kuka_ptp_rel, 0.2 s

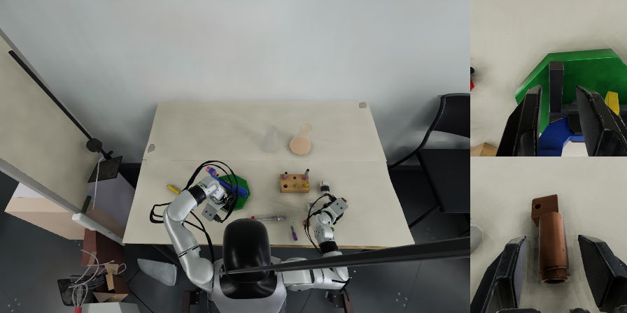R joints -7 -52 8 2 79 6 -54, 281 -398 18, 53 -69 -49, -82 -57 -7, 42. L joints -109 48 -98 11 51 -68 -13, 288 80 68, 13 -8 -99, 63 78 2, 27. Camera -96 17 1053, 53 1 -85, -3 -100 -3

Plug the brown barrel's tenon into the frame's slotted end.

R: PTP_REL {A1 -0.90, A2 0.41, A3 0.54, A4 2.04, A5 -0.93, A6 -0.14, A7 1.12}
R: GRIP(42.1)
L: GRIP(28.5)
